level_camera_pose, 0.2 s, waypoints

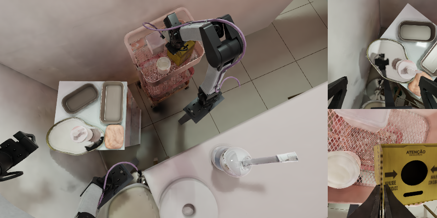R 89 834 509, -1 95 32, 71 -22 67, 4. L -442 547 -22, -27 89 36, 78 -1 62, 90. Camera 969, 3 98 18, 100 -3 0
R522709377499595532571478567004 L389637244473589536578499562090

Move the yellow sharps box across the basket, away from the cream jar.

R523706378501594534571475566000
